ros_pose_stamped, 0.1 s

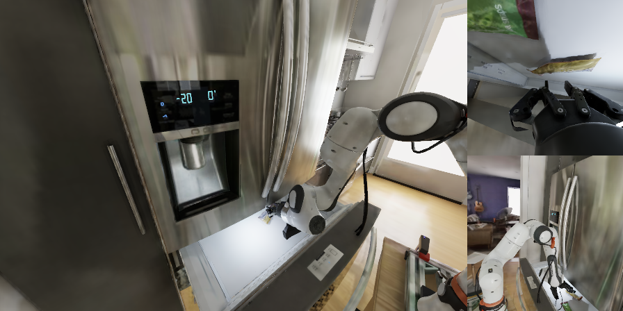R 629 -61 -119, 78 -38 -50, 35 92 -17, 42. Camera 265 549 514, 67 -61 -41, -68 -73 -3
pose: {position: {x: 0.6293, y: -0.0605, z: -0.1188}, orientation: {x: 0.114, y: 0.858, z: -0.160, w: 0.474}}
gripper: {position: 0.0422}

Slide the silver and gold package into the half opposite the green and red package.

pose: {position: {x: 0.6392, y: -0.0610, z: -0.1132}, orientation: {x: 0.119, y: 0.845, z: -0.164, w: 0.495}}
gripper: {position: 0.0424}
